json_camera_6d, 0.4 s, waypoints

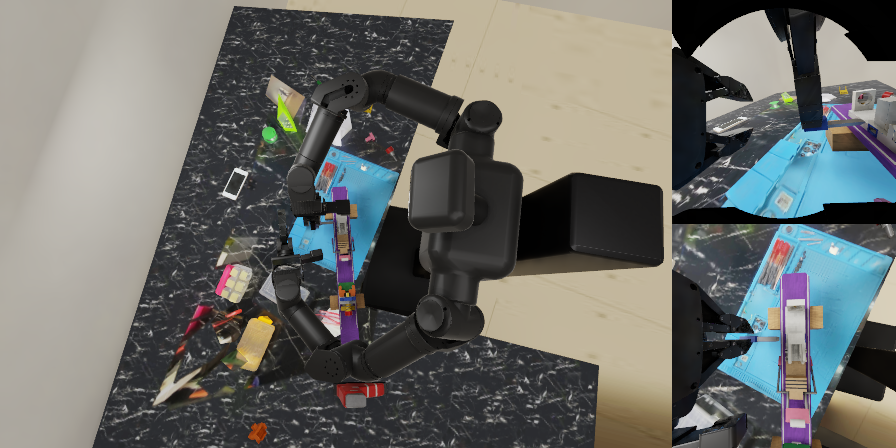R -75 -3 1200, 3 18 98, 6 98 -18, 12. L -196 -29 1197, -16 -84 51, -7 53 85, 54. Camera 1259, 0 -19 -98
{"right": {"position": [-0.075, -0.003, 1.200], "rotation": [0.998, -0.064, -0.015, 0.060, 0.982, -0.182], "gripper": 0.012}, "left": {"position": [-0.196, -0.029, 1.197], "rotation": [0.984, -0.102, 0.145, -0.070, 0.528, 0.846], "gripper": 0.054}}

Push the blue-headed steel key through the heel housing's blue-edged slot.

{"right": {"position": [-0.069, 0.001, 1.210], "rotation": [0.998, -0.066, -0.016, 0.062, 0.981, -0.183], "gripper": 0.005}, "left": {"position": [-0.196, -0.029, 1.197], "rotation": [0.984, -0.104, 0.145, -0.069, 0.528, 0.847], "gripper": 0.054}}
